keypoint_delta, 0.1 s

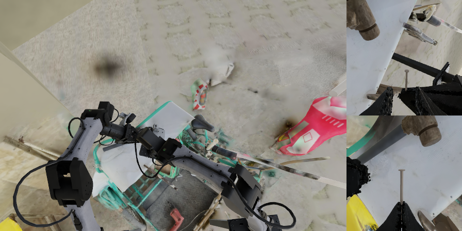R -132 819 264, -44 85 30, 87 49 -9, 3. L -165 799 303, 76 64 -8, 64 -76 -5, 25. Camera 916, -2 88 47, 100 2 0

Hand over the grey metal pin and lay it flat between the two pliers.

R498509506524515494518507496 L480471489495514506474521508
